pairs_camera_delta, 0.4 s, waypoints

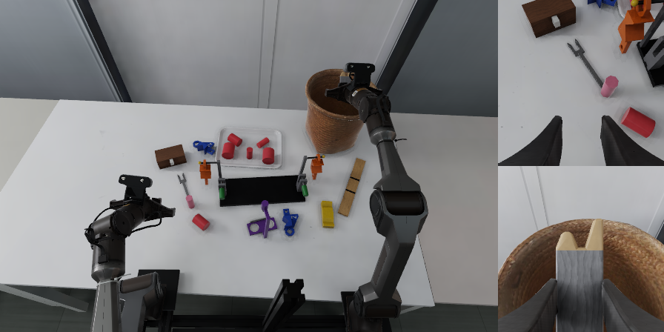R 311 -252 934, -2 -47 88, 100 0 2, 35. L -266 99 817, 8 -13 99, 99 13 -6, 32. Camera 937, 2 -56 -83

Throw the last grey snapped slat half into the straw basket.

R: position x=+11 y=-13 z=+7 rotation rx=+2.9 ry=+0.4 rz=+0.8 grip=-35 | L: position x=+0 y=+0 z=+0 rotation rx=+0.1 ry=+0.0 rz=+0.0 grip=+1
